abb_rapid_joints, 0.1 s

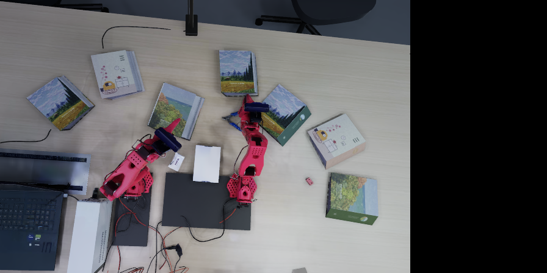R joints 0 37 25 -34 161, 324 -197 10, 89 -2 -46, 42 -36 83, 10. L joints 39 -58 55 51 9, 150 69 114, 52 -40 -75, -65 39 -66, 69. Camera -3 -5 945, 17 -4 -98, 6 -100 5
T_ROB_R: MoveAbsJ [0.3,37.0,24.5,-34.5,160.8], vmax, fine, tool0;
T_ROB_R: g_MoveTo 9.6;
T_ROB_L: MoveAbsJ [39.4,-57.7,54.8,51.0,9.0], vmax, fine, tool0;
T_ROB_L: g_MoveTo 68.7;

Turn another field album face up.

T_ROB_R: MoveAbsJ [-0.6,32.5,23.4,-23.4,160.3], vmax, fine, tool0;
T_ROB_R: g_MoveTo 14.3;
T_ROB_L: g_MoveTo 69.0;
